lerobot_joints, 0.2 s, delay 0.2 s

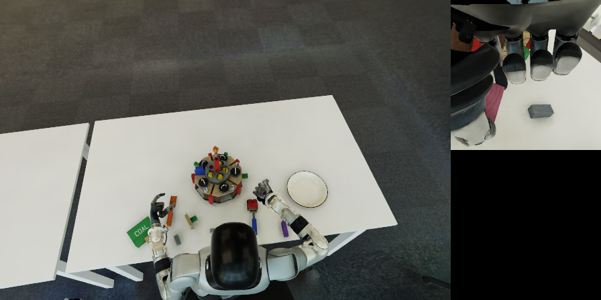R joints -24 -55 38 -13 -61 -5 33, 319 -146 66, 18 -28 -94, -79 -61 3, 38, tips -14 -72 137, -15 -123 135, 2 -82 86, 16 -84 82, 28 -86 76. L joints 17 19 20 -4 -14 2 -10, 297 258 116, 71 -69 15, 70 71 -5, 49, tips 13 67 138, 10 129 135, 17 82 84, 30 83 78, 44 87 71. Camera -136 10 1121, 56 0 -83, -2 -100 -2
{"right_j1.pos": -23.5, "right_j2.pos": -55.3, "right_j3.pos": 38.3, "right_j4.pos": -12.8, "right_j5.pos": -61.4, "right_j6.pos": -4.7, "right_j7.pos": 32.5, "right_grip.pos": 50, "right_thumb_x.pos": -13.5, "right_thumb_y.pos": -71.9, "right_thumb_z.pos": 136.8, "right_index_x.pos": -14.7, "right_index_y.pos": -122.9, "right_index_z.pos": 135.1, "right_middle_x.pos": 1.6, "right_middle_y.pos": -82.4, "right_middle_z.pos": 85.8, "right_ring_x.pos": 15.6, "right_ring_y.pos": -84.0, "right_ring_z.pos": 81.6, "right_little_x.pos": 28.3, "right_little_y.pos": -86.4, "right_little_z.pos": 75.8, "left_j1.pos": 16.9, "left_j2.pos": 18.7, "left_j3.pos": 19.8, "left_j4.pos": -4.5, "left_j5.pos": -14.2, "left_j6.pos": 2.0, "left_j7.pos": -10.5, "left_grip.pos": 63, "left_thumb_x.pos": 13.0, "left_thumb_y.pos": 66.7, "left_thumb_z.pos": 138.2, "left_index_x.pos": 10.5, "left_index_y.pos": 128.7, "left_index_z.pos": 135.4, "left_middle_x.pos": 17.0, "left_middle_y.pos": 81.7, "left_middle_z.pos": 84.4, "left_ring_x.pos": 30.2, "left_ring_y.pos": 83.3, "left_ring_z.pos": 78.2, "left_little_x.pos": 43.8, "left_little_y.pos": 86.8, "left_little_z.pos": 71.1}

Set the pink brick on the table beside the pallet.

{"right_j1.pos": -19.8, "right_j2.pos": -47.3, "right_j3.pos": 38.4, "right_j4.pos": -12.9, "right_j5.pos": -72.2, "right_j6.pos": 14.1, "right_j7.pos": 43.5, "right_grip.pos": 0, "right_thumb_x.pos": -13.6, "right_thumb_y.pos": -71.9, "right_thumb_z.pos": 136.9, "right_index_x.pos": -14.7, "right_index_y.pos": -122.9, "right_index_z.pos": 135.1, "right_middle_x.pos": 1.6, "right_middle_y.pos": -82.4, "right_middle_z.pos": 85.9, "right_ring_x.pos": 15.6, "right_ring_y.pos": -84.0, "right_ring_z.pos": 81.6, "right_little_x.pos": 28.3, "right_little_y.pos": -86.4, "right_little_z.pos": 75.8, "left_j1.pos": 16.9, "left_j2.pos": 18.7, "left_j3.pos": 19.8, "left_j4.pos": -4.5, "left_j5.pos": -14.2, "left_j6.pos": 2.0, "left_j7.pos": -10.5, "left_grip.pos": 62, "left_thumb_x.pos": 12.8, "left_thumb_y.pos": 65.8, "left_thumb_z.pos": 138.4, "left_index_x.pos": 10.3, "left_index_y.pos": 129.4, "left_index_z.pos": 135.4, "left_middle_x.pos": 17.0, "left_middle_y.pos": 81.7, "left_middle_z.pos": 84.4, "left_ring_x.pos": 30.1, "left_ring_y.pos": 83.3, "left_ring_z.pos": 78.2, "left_little_x.pos": 43.8, "left_little_y.pos": 86.8, "left_little_z.pos": 71.1}
